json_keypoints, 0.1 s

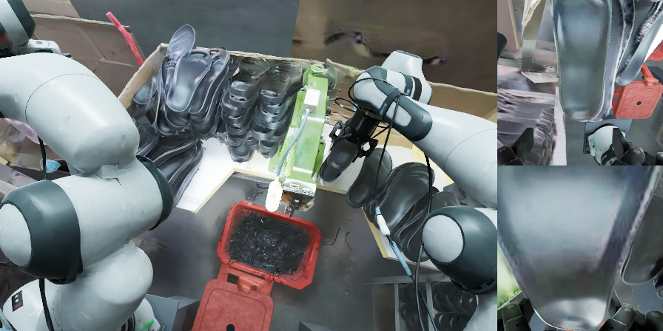R 626 -229 118, -42 17 -89, -42 -91 2, 80. L 431 551 349, -37 -15 -92, 4 -99 14, 89. Camera 175 19 923, 40 7 -91, 18 -98 0
{"right": {"points": [676.6, -248.9, 224.6, 647.0, -183.3, 116.5, 605.7, -273.9, 118.7]}, "left": {"points": [474.8, 568.2, 459.0, 433.0, 496.7, 356.5, 428.7, 604.7, 341.0]}}

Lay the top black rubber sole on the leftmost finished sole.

{"right": {"points": [676.4, -251.0, 224.8, 638.7, -203.0, 117.2, 613.7, -257.3, 118.3]}, "left": {"points": [484.8, 564.8, 453.7, 447.0, 491.8, 350.7, 442.4, 599.5, 333.8]}}
